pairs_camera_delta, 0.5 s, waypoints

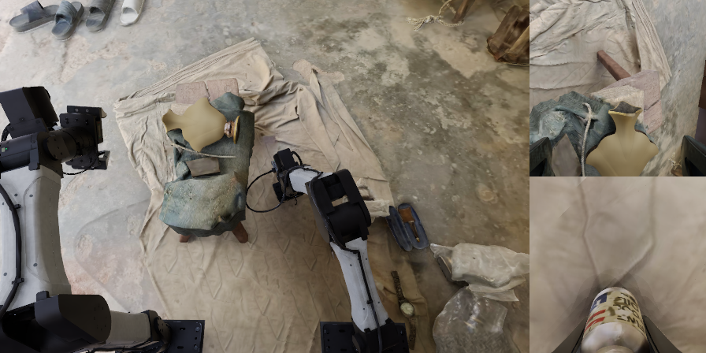R 79 58 1071, -4 23 97, 93 -34 12, 31. L -362 -94 676, 0 -28 96, 6 -96 -28, 82. Camera 1031, 0 -41 -91

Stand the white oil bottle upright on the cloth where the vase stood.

R: position x=+1 y=+3 z=+2 rotation rx=-1.0 ry=-0.7 rz=+0.9 grip=-7 | L: position x=+0 y=+0 z=+0 rotation rx=+0.1 ry=-0.1 rz=+0.0 grip=+1
